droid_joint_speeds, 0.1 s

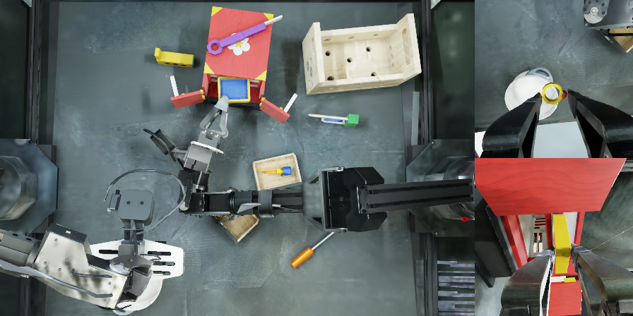R joints 3 60 -29 -80 108 33, 166 16 106, 96 -29 3, -3 0 100, 14. L joints -21 -2 16 5 76 -112, -110 150 181, 8 -2 -100, -3 -100 2, 27. Camera 3 4 952, 7 -2 -100, 0 -100 2

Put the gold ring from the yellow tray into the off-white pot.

[0.00, 0.00, 0.00, 0.00, 0.00, 0.00, 1.00, -0.14, 0.01, 0.11, -0.03, -0.14, -0.15, 1.00]
